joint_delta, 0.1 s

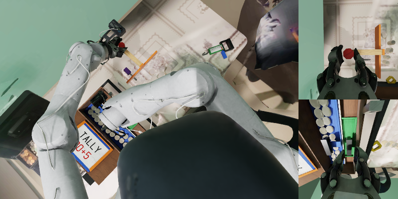R joints 11 -108 -42 -77 65 43 21, 317 123 94, 13 7 -99, 46 -89 0, 28. L joints 12 -81 5 -36 20 -31 -21, 607 13 137, 33 -59 -74, -87 -49 0, 30. Camera 190 20 1054, 15 -5 -99, -32 -95 0

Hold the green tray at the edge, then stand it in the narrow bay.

R482493489517495493500499 L500500500500500500500470
